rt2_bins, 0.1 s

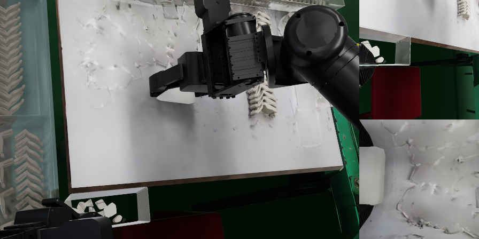R 396 -346 26, 9 1 -100, 1 -100 0, 72. L 166 -180 45, 6 -76 -65, -100 -1 -8, 2. Camera 156 -3 697, 24 -45 -86, -13 -89 43

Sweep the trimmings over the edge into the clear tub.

0 128 128 128 128 128 128 167 133 124 138 128 128 128 255
